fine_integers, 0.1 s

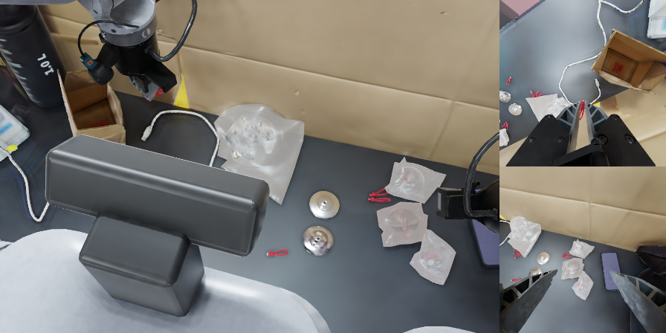R 353 -288 200, 54 16 -83, 28 -96 0, 82. L 408 213 181, 0 -2 -100, 45 89 -2, 7. Camera -33 -76 857, 46 13 -88, 27 -96 0
35269,-28835,19970,-28947,-4098,-8924,8191,40826,21345,18070,7288,30471,-358,685

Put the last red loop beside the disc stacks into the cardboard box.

35269,-28835,19971,-28947,-4098,-8924,8191,41211,29258,18401,11180,29375,37,0
